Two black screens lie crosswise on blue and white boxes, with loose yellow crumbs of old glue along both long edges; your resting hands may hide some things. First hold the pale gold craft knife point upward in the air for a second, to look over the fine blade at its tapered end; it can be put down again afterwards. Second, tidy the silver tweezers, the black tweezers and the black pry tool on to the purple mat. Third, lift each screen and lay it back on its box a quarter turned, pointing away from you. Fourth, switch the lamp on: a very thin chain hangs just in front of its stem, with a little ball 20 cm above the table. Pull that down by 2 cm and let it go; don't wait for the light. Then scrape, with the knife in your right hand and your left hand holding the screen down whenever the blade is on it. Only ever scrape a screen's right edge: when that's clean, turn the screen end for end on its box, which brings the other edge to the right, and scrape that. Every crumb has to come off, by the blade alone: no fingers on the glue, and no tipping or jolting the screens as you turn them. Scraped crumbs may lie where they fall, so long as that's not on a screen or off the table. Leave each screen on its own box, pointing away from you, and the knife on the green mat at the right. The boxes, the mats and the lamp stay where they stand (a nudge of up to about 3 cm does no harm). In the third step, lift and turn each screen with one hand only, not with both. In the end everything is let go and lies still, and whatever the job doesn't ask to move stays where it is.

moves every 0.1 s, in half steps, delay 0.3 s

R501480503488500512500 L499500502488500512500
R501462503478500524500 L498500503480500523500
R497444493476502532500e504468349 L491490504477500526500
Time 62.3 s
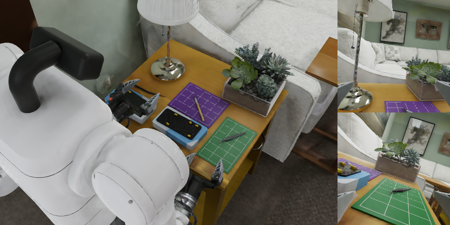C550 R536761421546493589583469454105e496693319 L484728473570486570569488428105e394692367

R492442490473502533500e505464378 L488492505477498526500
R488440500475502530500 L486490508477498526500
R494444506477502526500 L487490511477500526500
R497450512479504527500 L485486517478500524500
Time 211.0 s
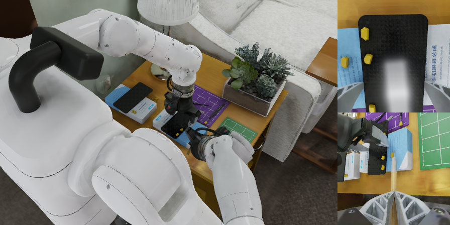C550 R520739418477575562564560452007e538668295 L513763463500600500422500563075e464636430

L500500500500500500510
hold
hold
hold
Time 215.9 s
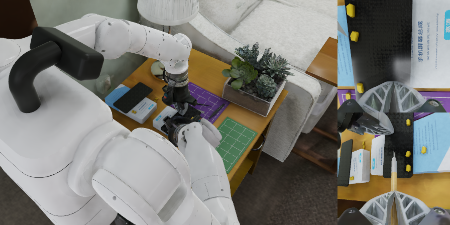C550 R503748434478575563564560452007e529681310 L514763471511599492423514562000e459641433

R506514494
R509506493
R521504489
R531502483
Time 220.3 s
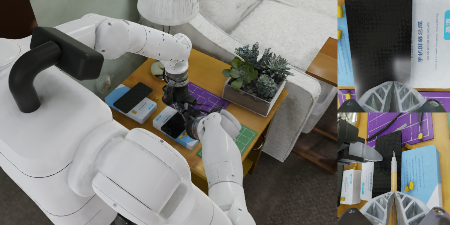C550 R515748443477575562564559452007e531681320 L514763471511599492423514562000e459641434

R481480489 L500490500
R486484492 L505488503
R488488493 L509488505
R491488495 L509488505
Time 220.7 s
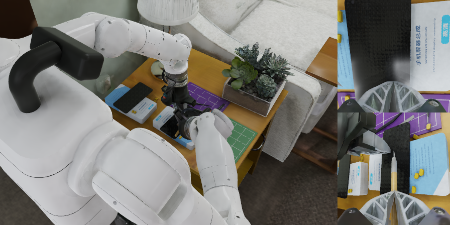C550 R511745441477575562564559452007e530681317 L513763470509599491423513562000e459640434

R492490493 L507490504
R494492494 L507490504
R494492494 L508490502
R493492496 L510490503
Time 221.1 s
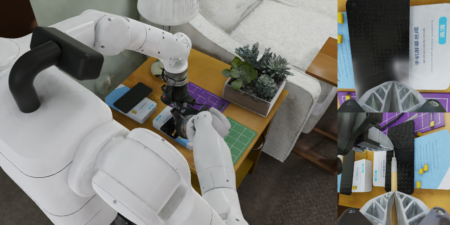C550 R509743440477575562564559452007e530681316 L513761470509599491423513562000e459639434

R493494496 L510490503
R498496496 L508492502
R499498497 L508492502
L510494503
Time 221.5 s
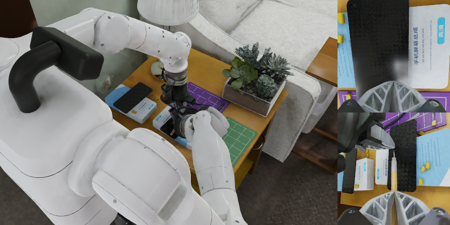C550 R508741440477575562564559452007e530681315 L512761470509599491423513562000e459638435

L510494503
L507496500
L504498498
hold
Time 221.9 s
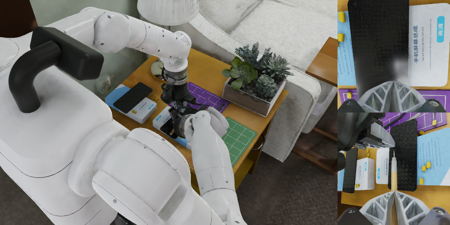C550 R507741439477575562564560452007e530681315 L513760471510599492423513562000e459637435

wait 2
R513508501499504486493 L483476506501500498540
R527516502500506469493 L464454514500500500540
R508510502500502481493 L471460518500500500534
R515516502501500487493 L470462519501500498515
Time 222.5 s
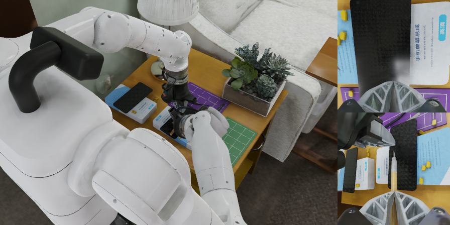C550 R509741439479576562565558451007e530681315 L513759470510599491423513562006e458636435

R542526504501502479493 L454458515
R550534502500502477493 L446446524
R555534505500504477493 L457450521
R560538505499504478493 L461458519
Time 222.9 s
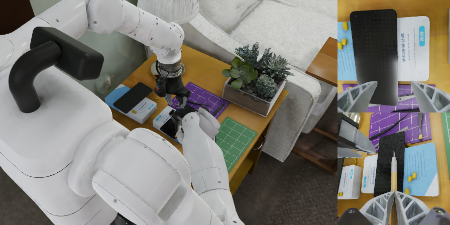C550 R514745439493578562572547449007e529682315 L507752472511599491423514562045e455624439

R560538508499502478493 L462464517
R560538508499502478493 L477478512
R560538508501502479493 L491492507
R558538509501502479493
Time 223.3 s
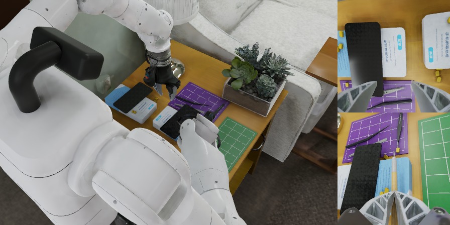C550 R527754440509578562578533447007e530682317 L497742476511599491423514562045e449613442

R534522506501502487493
R526518506500502488493
R531522507500502484493
R532524505500502484493
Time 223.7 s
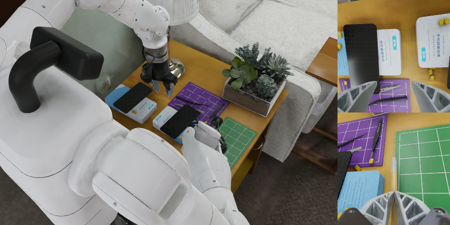C550 R538761440521576561581522445007e530682319 L496741477511599491423514562045e448611442

R522518506500500488493
R519512507499500490493
R510506506500500493493
R508506507501500491493
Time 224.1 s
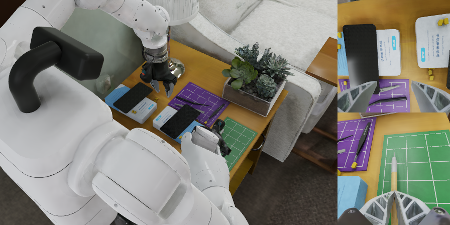C550 R544765441529574561582514444007e529682321 L496741477511599492423514562045e448611442

R509508505500502488493
R507508504499502490493
R506506506501500491493
R509506505501500491493
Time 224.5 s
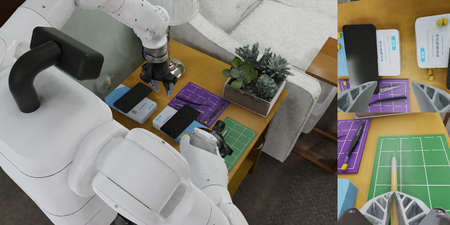C550 R547766441534572560582509444007e528683323 L496741477511599492423514562045e448611442

R507506504499500490493
R506504506501502491493
R501502505
hold
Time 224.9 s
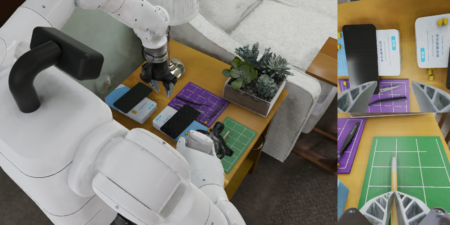C550 R549768441540570560582502443007e527683325 L496741477511599492423514562045e448611442

hold
hold
hold
R499500502500498500514
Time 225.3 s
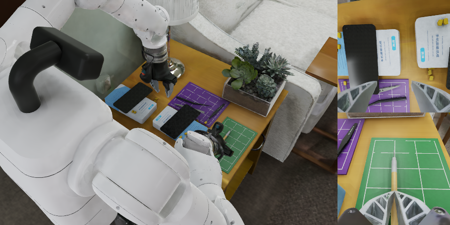C550 R549769441542569560581501442007e526684326 L496741477511599492423514562045e448611442

R502500501500498500512
R502500501498500499509
hold
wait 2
R493478489
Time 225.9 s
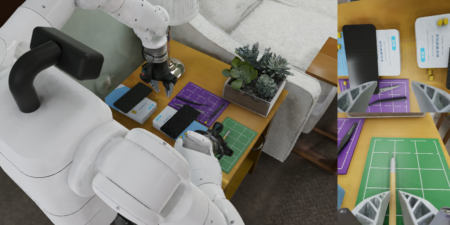C550 R549769442542569559582500442018e527684325 L496741477511599492423514562045e448611442

R488456477
R485442466
R484436456
R483438455
R486444457
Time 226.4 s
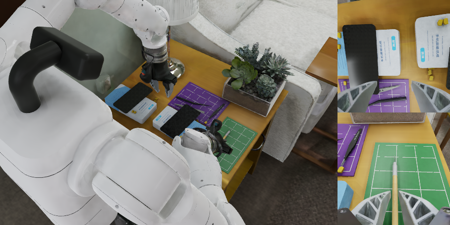C550 R547762440542569560582500443018e528683322 L496741477511599492423514562045e448611442

R493470473
R498492487
R501502494
hold
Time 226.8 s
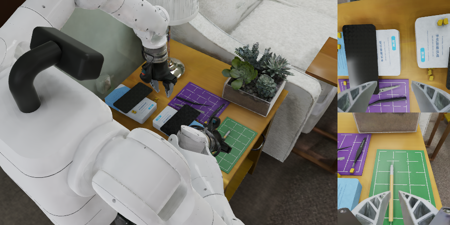C550 R544750432542568560582500443018e530681314 L496741477511599492423514562045e448611442

hold
hold
hold
hold
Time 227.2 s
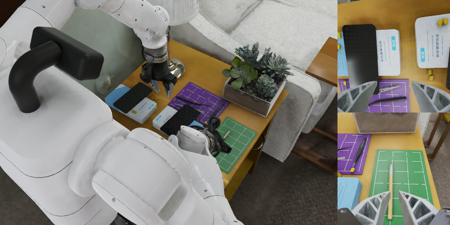C550 R544750432542569560582500443018e531680313 L496741477511599492423514562045e448611442

hold
hold
hold
hold
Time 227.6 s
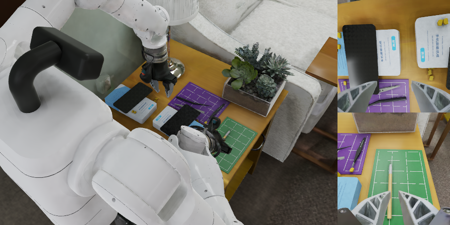C550 R544750431542569559582500442018e531680312 L496741477511599492423514562045e448611442

hold
hold
hold
hold
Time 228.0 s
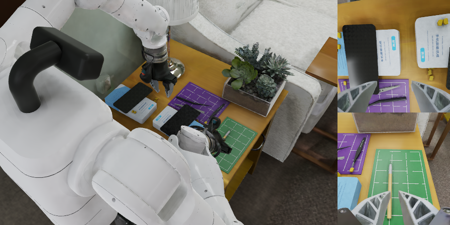C550 R544750431542569559582500442018e531680312 L496741477511599492423514562045e448611442

hold
hold
hold
hold
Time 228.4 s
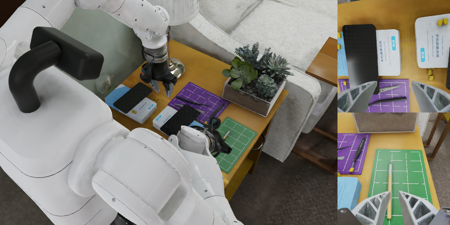C550 R544750431542569559582500442018e531680312 L496741477511599492423514562045e448611442

done
